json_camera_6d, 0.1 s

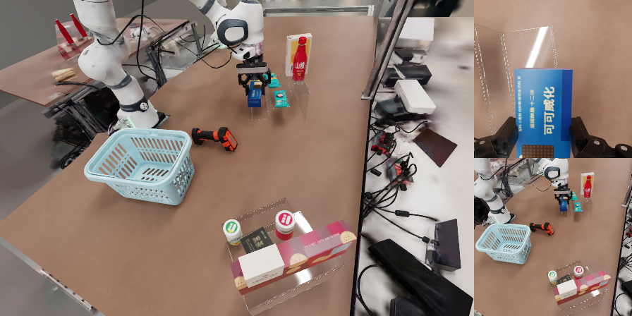R 88 -307 993, 12 66 74, -99 -2 17, 55. Camera 643, -13 -65 -75
{"arm": {"position": [0.088, -0.307, 0.993], "rotation": [-0.126, 0.753, -0.646, -0.985, -0.018, 0.171], "gripper": 0.055}}

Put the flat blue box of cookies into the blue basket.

{"arm": {"position": [0.064, -0.334, 0.952], "rotation": [-0.093, 0.757, -0.646, -0.988, 0.010, 0.154], "gripper": 0.015}}
